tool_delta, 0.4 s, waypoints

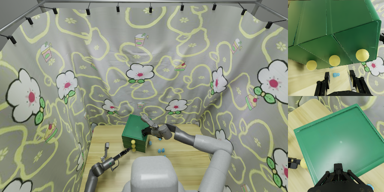R 0 1000 567, -56 71 44, 62 0 79, 0. L -109 1119 468, 74 21 64, 34 -94 -8, 45. Camera 1257, 1 73 68, 100 -1 0

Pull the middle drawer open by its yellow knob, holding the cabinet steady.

R500500500500500500500 L497490510500500500501
